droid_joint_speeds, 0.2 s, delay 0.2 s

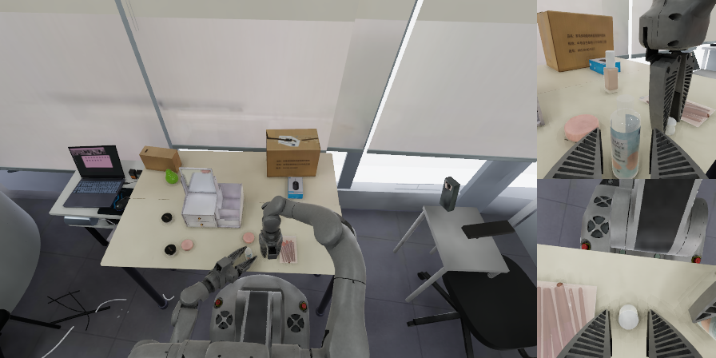R joints 18 -11 -136 -72 -4 39 42, 499 -54 22, 0 1 -100, -11 99 1, 44. L joints 111 4 -1 -116 7 13 -40, 490 43 42, 73 -61 -30, -64 -76 0, 59. Camera -78 -66 1264, 64 2 -77, 3 -100 0

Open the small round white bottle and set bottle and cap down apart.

[0.33, -0.11, 0.05, -0.19, 0.25, 0.13, 0.20, 0.62, 0.39, 0.07, -0.29, -0.54, -0.18, 0.14, -0.18, 0.50]
